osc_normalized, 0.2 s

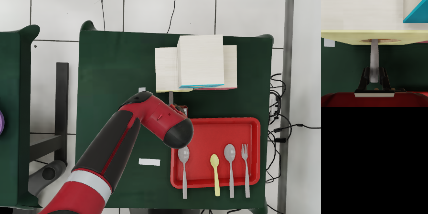R 652 -19 51, 27 0 -96, 2 -100 0, 16. Camera 666 35 1050, -2 -1 -100, -1 -100 1

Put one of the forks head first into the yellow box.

[-0.001, -0.002, 0.002, 0.000, 0.000, 0.000, 1.00]
